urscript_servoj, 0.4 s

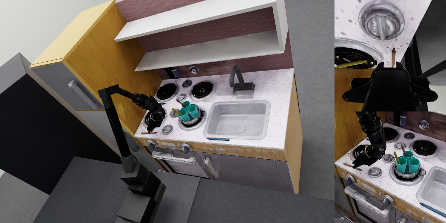R joints 12 32 30 71 47 36, 279 167 40, -4 67 -74, -100 -9 -2, 22. Camera -199 -510 749, 52 57 -64, 36 -82 -44
servoj([0.2033, 0.5572, 0.5184, 1.2349, 0.8144, 0.6349])
rq_move(156)

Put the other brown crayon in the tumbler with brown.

servoj([0.2120, 0.5574, 0.5275, 1.2330, 0.8148, 0.6336])
rq_move(151)
